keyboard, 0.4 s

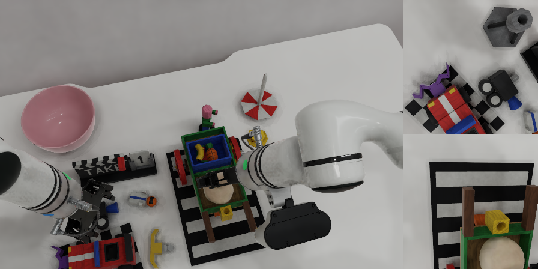R 35 676 268, -29 91 29, -93 -20 -31, 59. L -172 674 203, 13 98 13, 37 -17 92, 59. Camera 804, 0 89 46, 100 0 0

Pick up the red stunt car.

L> a16 f5 s23 k4 q14 l5
